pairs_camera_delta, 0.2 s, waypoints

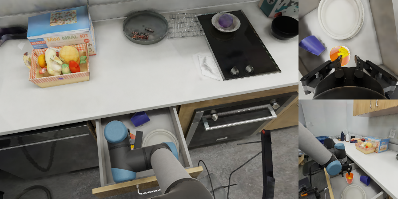R -105 216 991, 2 39 92, -15 91 -38, 45. Camera 891, 0 -51 -86

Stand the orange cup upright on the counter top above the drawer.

position x=+1 y=+5 z=+6 rotation rx=-0.2 ry=+0.0 rz=+0.0 grip=-1
